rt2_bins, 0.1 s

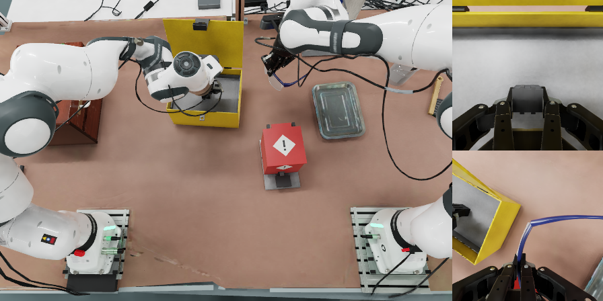R 534 -124 206, -10 25 -96, 34 -90 -27, 8. L 520 122 112, 34 -3 -94, -10 -100 0, 35. Camera -39 5 1038, 32 4 -95, -1 -100 -5

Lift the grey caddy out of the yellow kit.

0 128 128 128 128 128 128 255 127 128 137 128 128 128 255
